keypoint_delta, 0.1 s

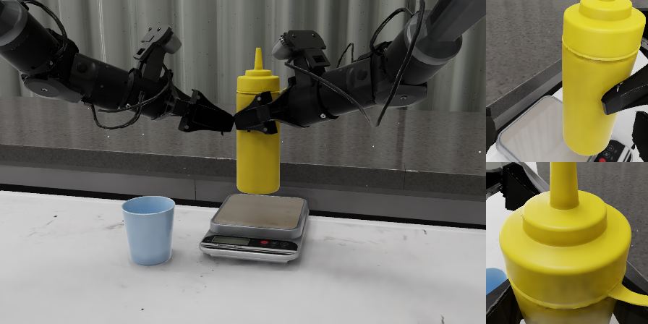R 21 138 742, -73 32 61, 64 1 77, 62. L -47 135 739, 84 37 39, 42 -1 -91, 100. Camera 336, 0 27 96, 100 0 0

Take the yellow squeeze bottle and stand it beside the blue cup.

R506486511508490519500491499 L500500500500500501500499501
